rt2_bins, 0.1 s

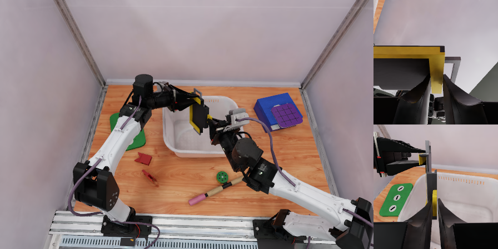R 301 -17 337, 92 39 2, 38 -90 -21, 6. L 385 44 353, 38 -90 -21, 50 1 86, 16. Camera -89 48 970, 51 3 -86, 3 -100 -1

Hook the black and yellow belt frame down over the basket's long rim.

0 128 128 128 128 128 127 255 128 128 128 128 128 128 255
